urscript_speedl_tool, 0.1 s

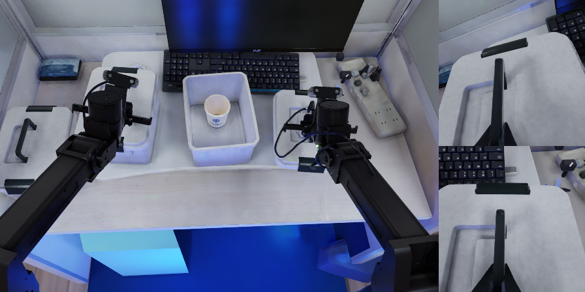R 264 736 483, 5 61 79, 100 -1 -6, 7. L -230 684 493, -11 48 87, 96 28 -4, 7. Camera 863, 2 88 48, 100 -3 0

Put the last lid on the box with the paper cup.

speedl(in_tool([-0.006, -0.005, 0.005, 0.00, 0.00, 0.00]), a=5) # right
rq_move(255) # right
speedl(in_tool([0.005, -0.001, 0.004, 0.00, 0.00, 0.00]), a=5) # left
rq_move(255) # left
